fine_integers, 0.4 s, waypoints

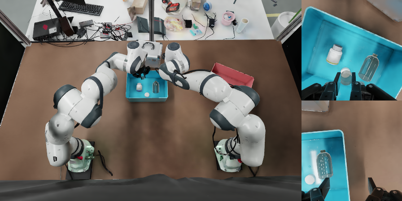R 495 -114 186, -1 -2 -100, -7 -100 2, 73. L 503 82 182, -2 -10 -99, 37 -92 8, 23. Camera -143 13 1315, 37 1 -93, 0 -100 -1
49505,-11398,18631,31209,-1103,-69,7313,50295,8222,18218,29902,5800,-658,2335

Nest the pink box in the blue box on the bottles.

48202,-18747,18899,31653,-1364,35,7282,51907,5398,12699,31077,3693,-81,0
